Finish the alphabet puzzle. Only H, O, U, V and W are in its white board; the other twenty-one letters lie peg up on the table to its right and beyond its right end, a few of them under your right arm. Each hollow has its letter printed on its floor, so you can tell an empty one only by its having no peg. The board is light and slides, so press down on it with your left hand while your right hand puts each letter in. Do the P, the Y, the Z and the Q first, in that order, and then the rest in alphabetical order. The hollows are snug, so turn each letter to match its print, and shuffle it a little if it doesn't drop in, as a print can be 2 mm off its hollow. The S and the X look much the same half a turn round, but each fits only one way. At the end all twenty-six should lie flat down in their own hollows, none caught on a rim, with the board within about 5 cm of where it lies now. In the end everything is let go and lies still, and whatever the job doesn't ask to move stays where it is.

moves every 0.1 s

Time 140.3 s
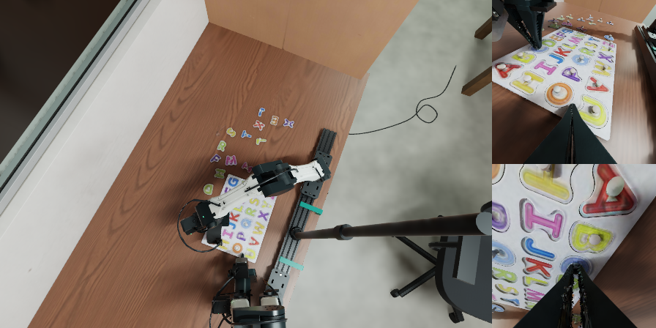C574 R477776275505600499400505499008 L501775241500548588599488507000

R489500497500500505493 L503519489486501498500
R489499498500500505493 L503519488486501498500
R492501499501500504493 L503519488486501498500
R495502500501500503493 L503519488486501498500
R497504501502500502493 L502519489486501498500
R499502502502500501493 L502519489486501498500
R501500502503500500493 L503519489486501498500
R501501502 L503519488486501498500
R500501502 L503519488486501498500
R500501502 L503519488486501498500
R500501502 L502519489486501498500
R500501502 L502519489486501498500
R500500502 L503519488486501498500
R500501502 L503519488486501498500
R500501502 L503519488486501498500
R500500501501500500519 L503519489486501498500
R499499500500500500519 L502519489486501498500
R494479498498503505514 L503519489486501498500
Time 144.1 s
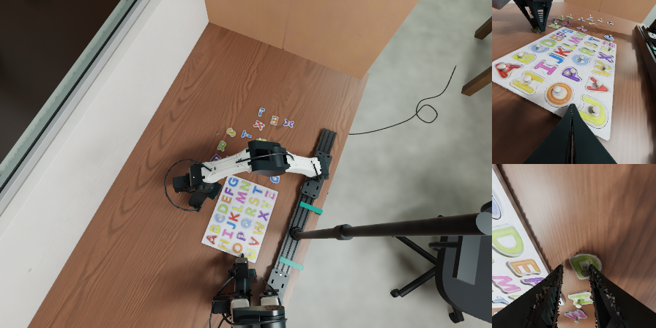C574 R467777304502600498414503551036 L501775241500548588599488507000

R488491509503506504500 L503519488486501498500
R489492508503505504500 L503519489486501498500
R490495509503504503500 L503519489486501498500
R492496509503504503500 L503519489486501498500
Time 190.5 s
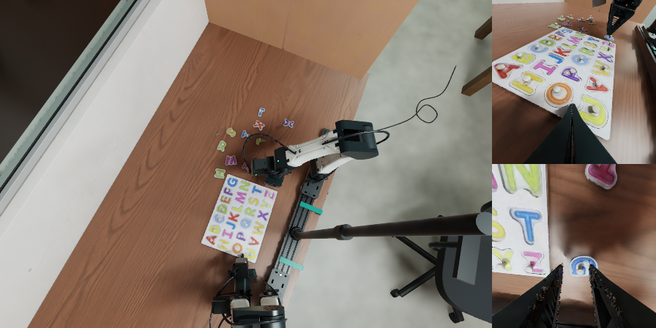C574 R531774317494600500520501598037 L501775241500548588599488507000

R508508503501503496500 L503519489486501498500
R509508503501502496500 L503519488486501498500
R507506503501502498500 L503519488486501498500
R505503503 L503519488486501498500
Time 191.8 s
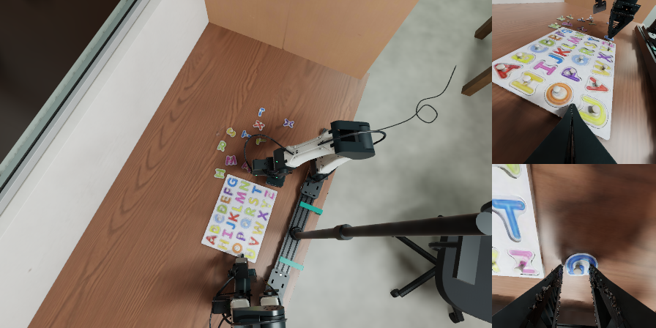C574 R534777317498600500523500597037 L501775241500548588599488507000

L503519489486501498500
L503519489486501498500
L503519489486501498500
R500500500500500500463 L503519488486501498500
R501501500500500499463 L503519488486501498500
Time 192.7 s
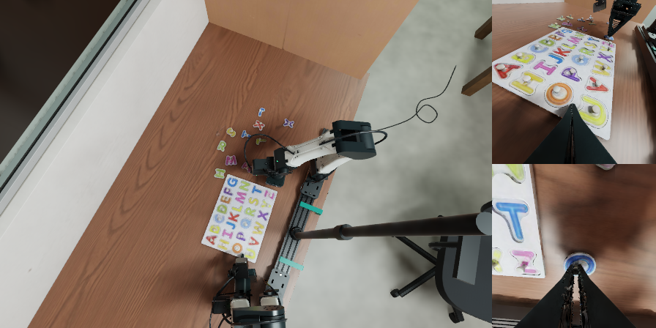C574 R533775317494600500523502597008 L501775241500548588599488507000

R475472498500491518493 L503519488486501498500
R473470498501486517493 L503519488486501498500
R471476498503480512493 L503519489486501498500
R466478498504476509493 L503519489486501498500
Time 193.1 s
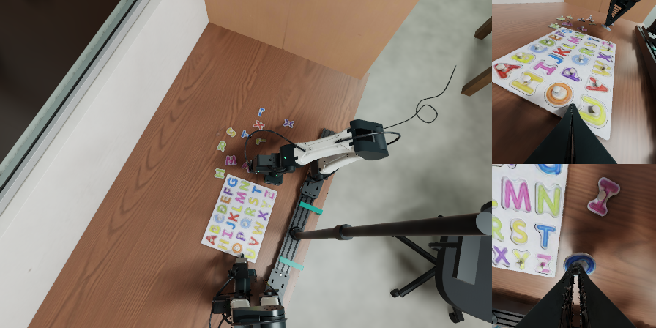C574 R525767317478597499511504599008 L501775241500548588599488507000

R466484498506473504493 L503519489486501498500
R469490499507472500493 L503519488486501498500
R471494499507471499493 L503519488486501498500
R472495500507470498493 L503519488486501498500
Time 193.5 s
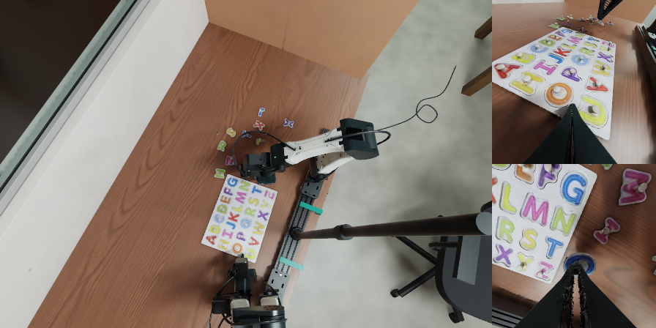C574 R517765317478597498487499599008 L501775241500548588599488507000

R472496501507470497493 L503519489486501498500
R472496501506470497493 L503519489486501498500
R474497501506470497493 L503519489486501498500
R474497501506470497493 L503519488486501498500
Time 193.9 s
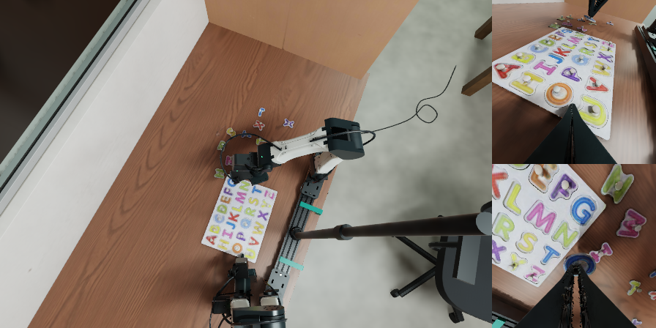C574 R508764317481598498461494592008 L501775241500548588599488507000

R474497500506470496493 L503519488486501498500
R474498499505470496493 L503519488486501498500
R474498498505470497493 L503519489486501498500
R474498497505470497493 L503519489486501498500
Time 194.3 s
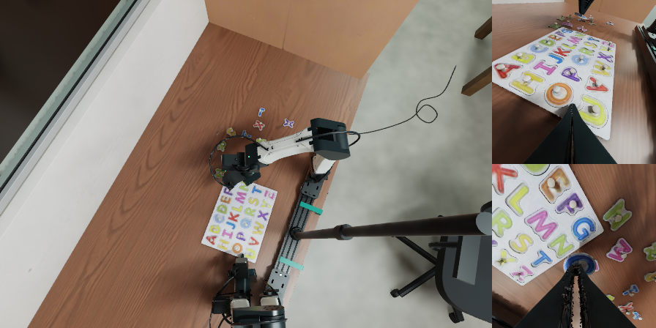C574 R500764317484599498438492578008 L501775241500548588599488507000

R475502495504470496493 L503519489486501498500
R475505493504470496493 L503519488486501498500
R479511491504471494493 L503519488486501498500
R483512490503473493493 L503519489486501498500
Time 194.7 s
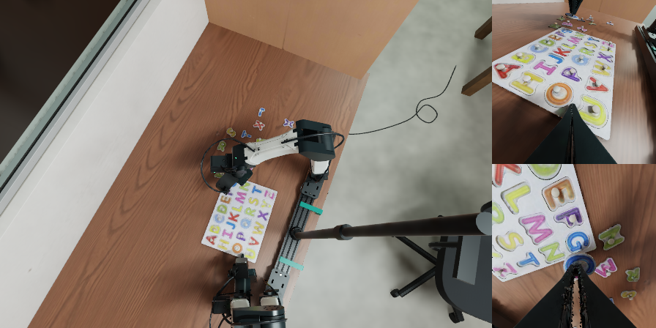C574 R493766316489599498420493560008 L501775241500548588599488507000

R487512489502476493493 L503519489486501498500
R491512491502480494493 L503519489486501498500
R494511491501483495493 L503519488486501498500
R496511492501485495493 L503519488486501498500
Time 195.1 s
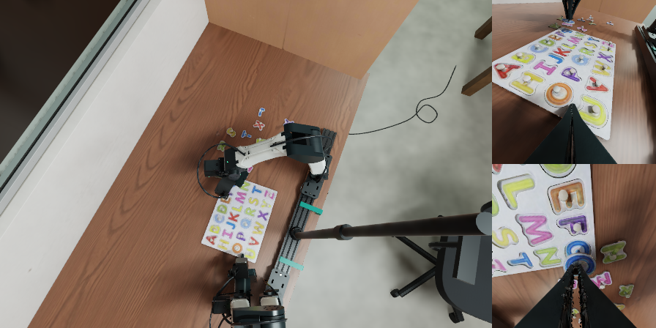C574 R491769315495600498412497546008 L501775241500548588599488507000

R497510493501486495493 L503519488486501498500
R497510493501487495493 L503519489486501498500
R497510493501487495493 L503519489486501498500
R498508493500489496493 L503519489486501498500
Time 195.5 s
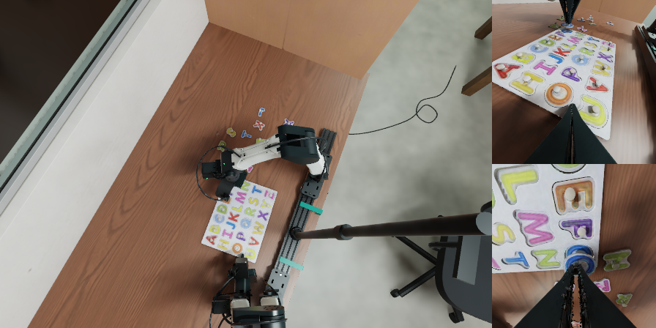C574 R491772314499600498408500538008 L501775241500548588599488507000

R498506494500492497493 L503519488486501498500
R498503494500494498493 L503519488486501498500
R498503495500495498493 L503519488486501498500
R498503495500495498493 L503519489486501498500
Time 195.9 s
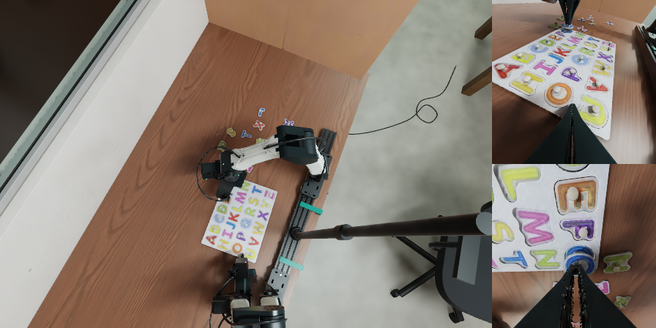C574 R491772314500600498407501536008 L501775241500548588599488507000

R498503495501495498493 L503519489486501498500
R499502496501496499493 L503519489486501498500
R500501497 L503519488486501498500
L503519488486501498500
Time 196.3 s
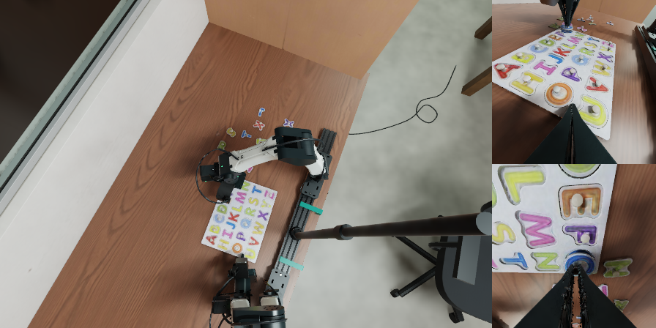C574 R490773313501600498405501532008 L501775241500548588599488507000

L503519488486501498500
L503519489486501498500
L503519489486501498500
R500501501 L503519489486501498500
R499502502501501500493 L503519488486501498500
R500504502501501499493 L503519488486501498500
R501506501501501498493 L503519489486501498500
R502507501 L503519489486501498500
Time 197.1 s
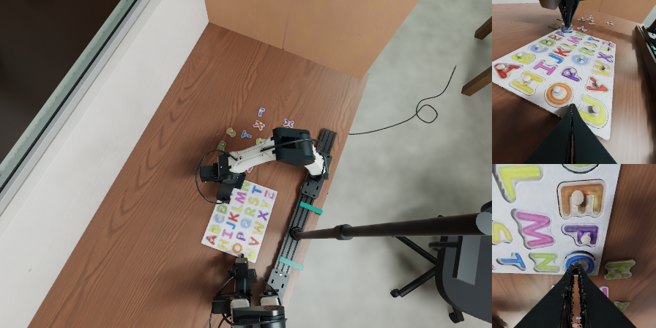C574 R490774313502600499405503532008 L501775241500548588599488507000

R503508500500501497493 L503519489486501498500
R503507500 L503519488486501498500
R502503500 L503519488486501498500
R501500500500501500493 L503519488486501498500
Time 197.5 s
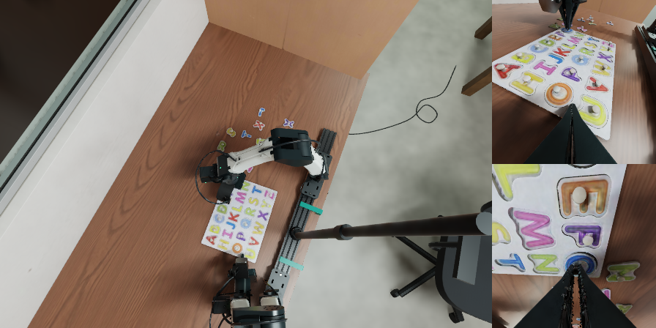C574 R491775313504600500405504532008 L501775241500548588599488507000

L503519489486501498500
L503519489486501498500
L503519489486501498500
L503519488486501498500
L503519488486501498500
L503519489486501498500
L503519489486501498500
L503519489486501498500
R496502499499500501493 L503519488486501498500
R492504498499499503493 L503519488486501498500
R491505498499499503493 L503519488486501498500
R489505498499499504493 L503519489486501498500
R495505499499499501493 L503519489486501498500
R499504500500499500493 L503519489486501498500
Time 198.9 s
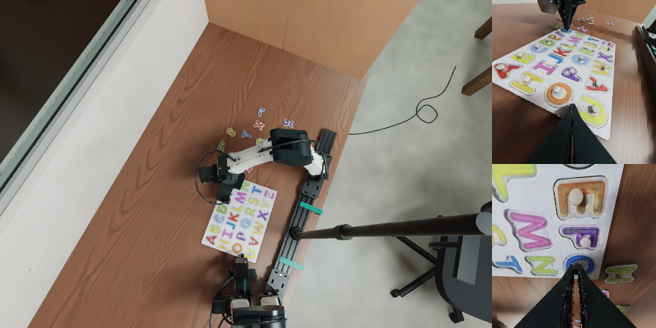C574 R490776313503600500405503532008 L501775241500548588599488507000

R501505500500499499493 L503519488486501498500
R502502500 L503519488486501498500
R504500501500499498493 L503519488486501498500
R504500501 L503519489486501498500
R502500501 L503519489486501498500
L503519489486501498500
L503519488486501498500
L503519488486501498500
L503519489486501498500
L503519489486501498500
L503519489486501498500
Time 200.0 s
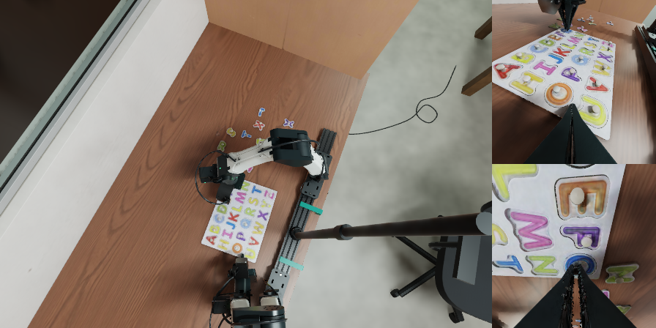C574 R490776313503600500405503532008 L501775241500548588599488507000

R500499500500500500521 L503519488486501498500
R499498500500500501521 L503519488486501498500
R493480499499504507514 L503519488486501498500
R486462499499507513500 L502519489486501498500
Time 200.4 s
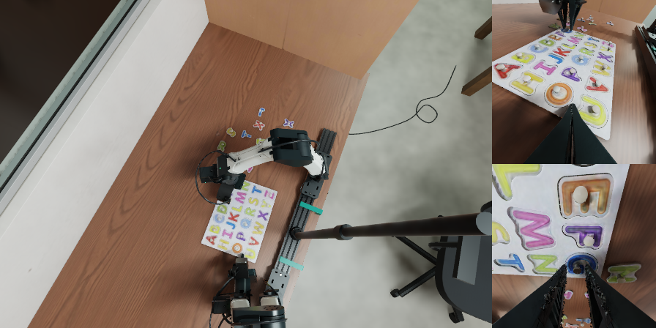C574 R491775313503600500405503532027 L501775241500548588599487507000

R489456503499514513510 L503519489486501498500
R493457506499520512510 L503519489486501498500
R502479515499524509505 L503519488486501498500
R509497522499526508500 L503519488486501498500
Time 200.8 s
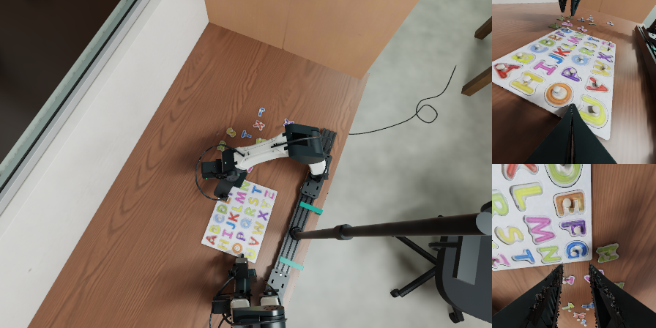C574 R490766315494600499411495545036 L501775241500548588599487507000

R517506529499528506500 L503519488486501498500
R519505530499528505500 L503519489486501498500
R519503529499527505500 L503519489486501498500
R517503526499524504500 L503519489486501498500
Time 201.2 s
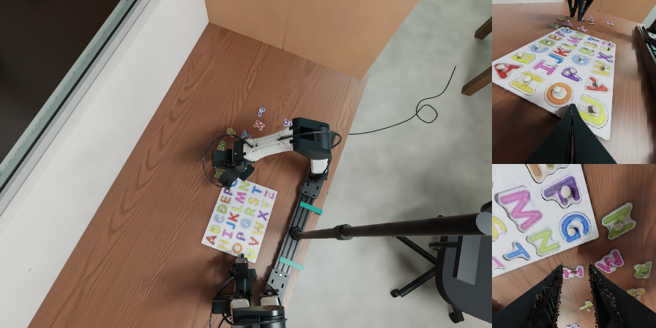C574 R498770324493600500425495566036 L501775241500548588599487507000

R514502520499520503500 L503519488486501498500
R510505514500518502500 L503519488486501498500
R507505510500517501500 L503519489486501498500
R506505509500517501500 L503519489486501498500
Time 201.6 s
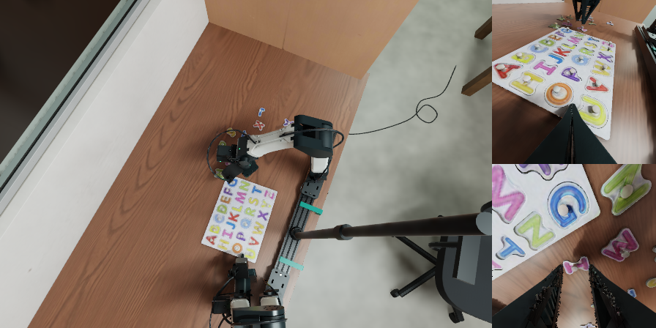C574 R502772327496600501436497577036 L501775241500548588599487507000

R505506508499515501500 L503519489486501498500
R504505506499512501500 L503519488486501498500
R503506504500508501500 L503519488486501498500
R503508503500506500500 L503519488486501498500
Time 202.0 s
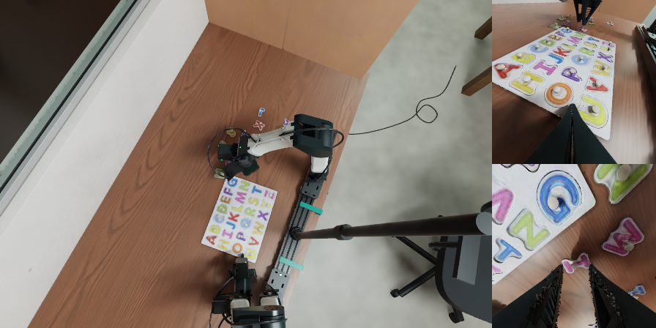C574 R503773329496600501442497582036 L501775241500548588599487507000

R504510503500505498500 L503519489486501498500
R504511502500504498500 L503519489486501498500
R504510502500504498500 L503519489486501498500
R502507503500504499500 L503519488486501498500
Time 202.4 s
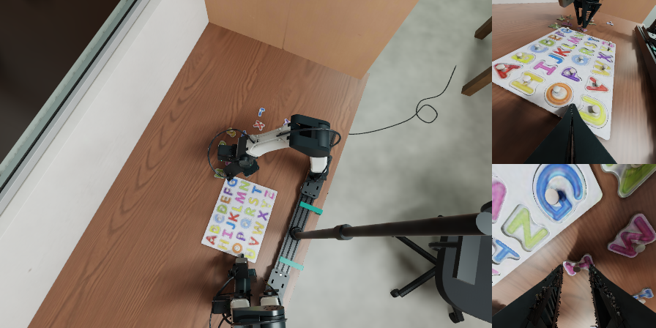C574 R504775329499600500443499582036 L501775241500548588599487507000

R501505503500503500500 L503519488486501498500
R500504503500503501500 L503519489486501498500
R500502503500503501500 L503519489486501498500
R500502503500503501500 L503519489486501498500
R500502503500503501500 L503519488486501498500
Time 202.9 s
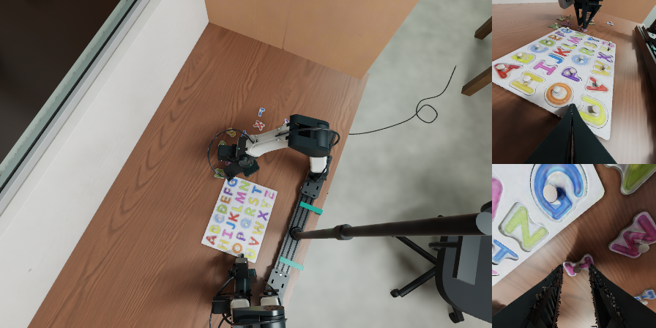C574 R504776329500600500443500582036 L501775241500548588599487507000

R500502502500503501500 L503519488486501498500
R501502501 L503519488486501498500
L502519489486501498500
L503519489486501498500
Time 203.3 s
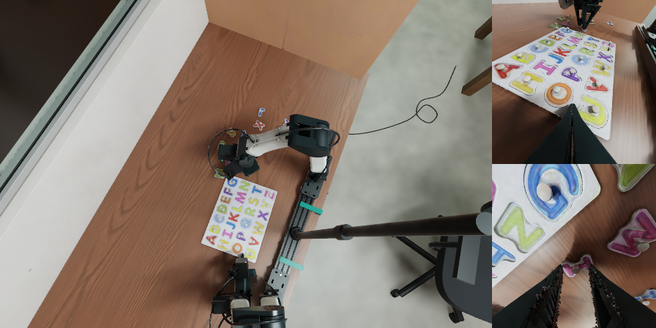C574 R505776329499600500445499584036 L501775241500548588599487507000

L503519489486501498500
L503519488486501498500
R500500500500500500464 L503519488486501498500
R500501500500500500464 L503519488486501498500
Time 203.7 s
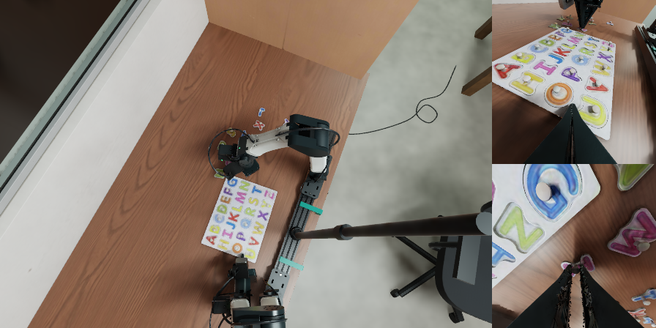C574 R505777329499600500445499584011 L501775241500548588599487507000

R500500500500500500487 L503519489486501498500
R500500500500500500493 L503519489486501498500
R493484500501498506493 L503519489486501498500
R486468501502496512493 L503519488486501498500
R483462497503495514493 L503519488486501498500
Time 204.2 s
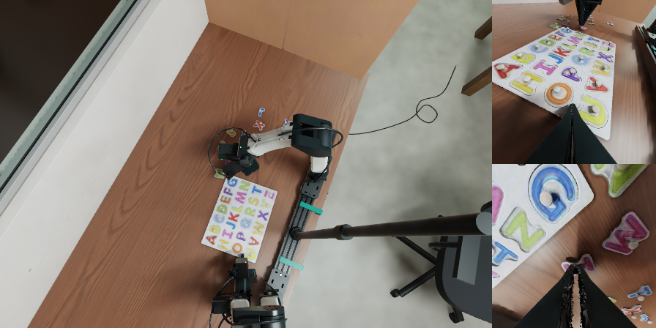C574 R503773329494600501446496584008 L501775241500548588599487507000

R483462493503493514493 L503519489486501498500
R486472481502492508493 L503519489486501498500
R486477469501491505493 L503519489486501498500
R484480460500492504493 L503519488486501498500
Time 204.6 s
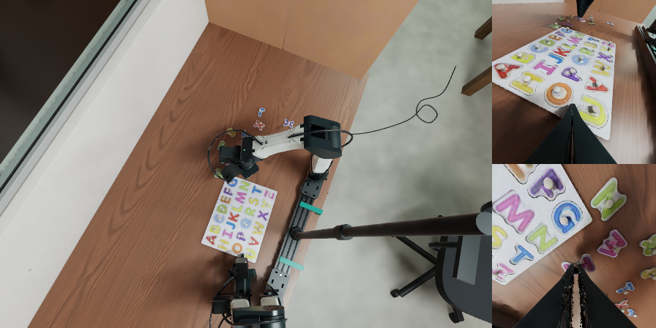C574 R500767323487599501440492580008 L501775241500548588599487507000

R481481458499494504493 L503519488486501498500
R483485460499496503493 L503519488486501498500
R484490459499498501493 L503519489486501498500
R487494457499498499493 L503519489486501498500
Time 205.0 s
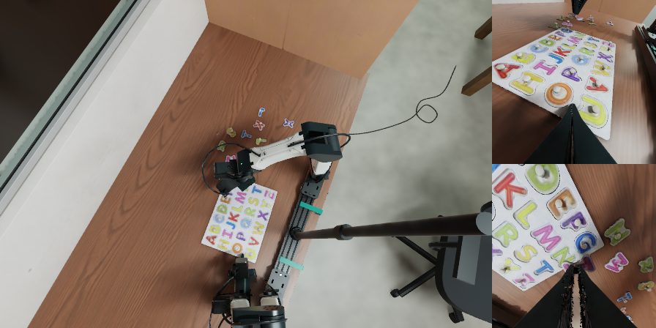C574 R496764310486599499436492576008 L501775241500548588599487507000

R486495454499498499493 L503519489486501498500
R488493465 L503519488486501498500
R488493465500499500493 L503519488486501498500
R488493462500499499493 L503519489486501498500
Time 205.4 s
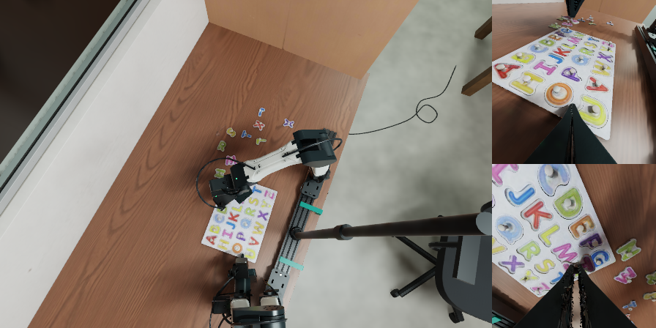C574 R493764298489599498434494575008 L501775241500548588599487507000

R486495455500497499493 L503519489486501498500
R489495465 L503519489486501498500
R490495465499498500493 L503519488486501498500
R489494462499498500493 L503519488486501498500
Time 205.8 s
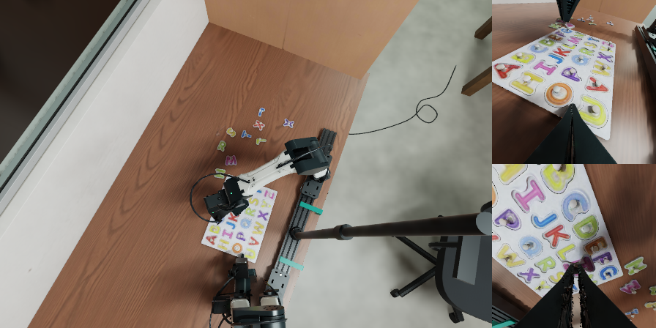C574 R491764287491600498431495573008 L501775241500548588599487507000

R487494453499497500493 L503519488486501498500
R491494463 L503519489486501498500
R491497463500497500493 L503519489486501498500
R491499461500497499493 L503519489486501498500
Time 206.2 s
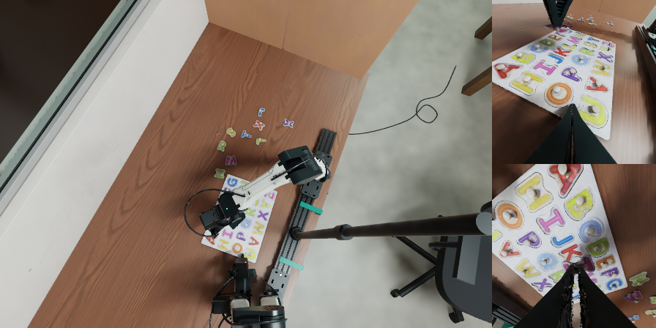C574 R488764276492600497429496571008 L501775241500548588599487507000

R490501457500496499493 L503519488486501498500
R493504461500496498493 L503519488486501498500
R495505468500497498493 L503519489486501498500
R496505473501497498493 L503519489486501498500
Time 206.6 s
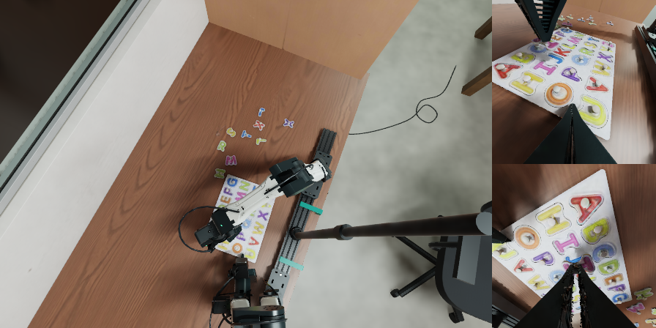C574 R486767266495600498427497568008 L501775241500548588599487507000

R497504477501497498493 L503519488486501498500
R498504482501497498493 L503519488486501498500
R500504486501497498493 L503519489486501498500
R501504489501497498493 L503519489486501498500
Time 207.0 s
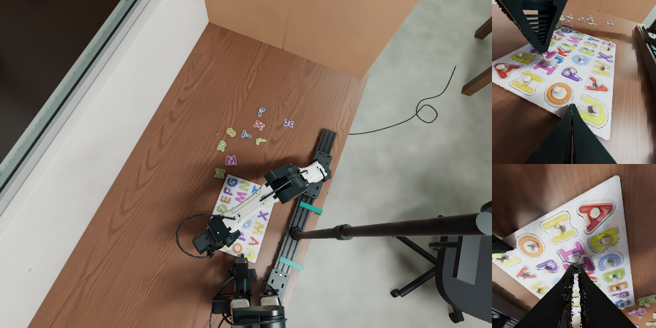C574 R485770262498600500426498567008 L501775241500548588599487507000

R501505489501496498493 L503519489486501498500
R501505489500496498493 L503519488486501498500
R501505488500496498493 L503519488486501498500
R502503489500496498493 L503519488486501498500
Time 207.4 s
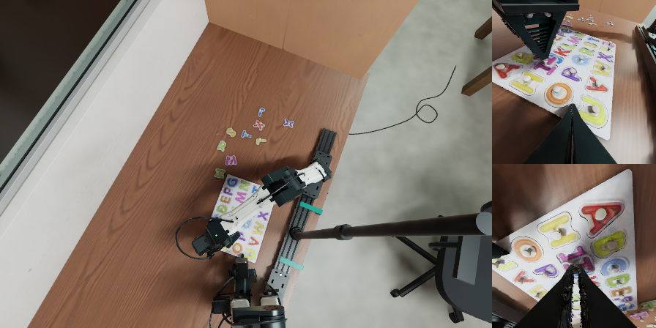C574 R485773262501600502426499567008 L501775241500548588599487507000

R501500489500496499493 L502519489486501498500
R501498490500496500493 L503519489486501498500
R501496490499496500493 L503519489486501498500
R501496491499496500493 L503519488486501498500
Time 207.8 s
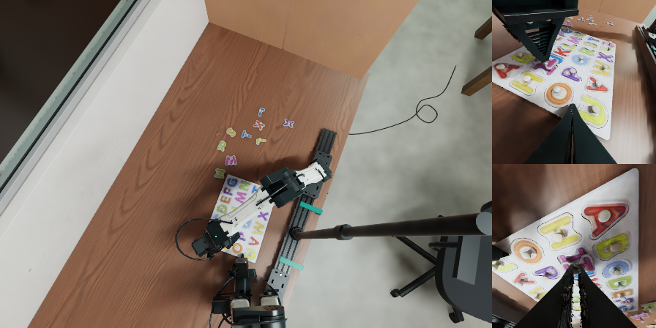C574 R485773261501600502425499566008 L501775241500548588599487507000

R501496491499497500493 L503519488486501498500
R501498493499497500493 L503519489486501498500
R501499496 L503519489486501498500
R501500498 L503519489486501498500
